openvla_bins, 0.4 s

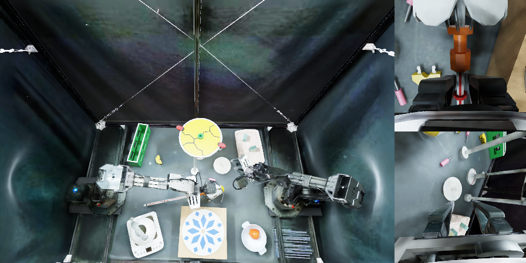R 193 177 1185, -64 -3 76, -43 -82 -39, 44. L -24 327 1147, 7 42 91, 17 89 -42, 10. Camera 1250, 1 -43 -90

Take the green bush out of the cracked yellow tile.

121 102 95 88 134 170 169 128 133 138 128 128 128 0
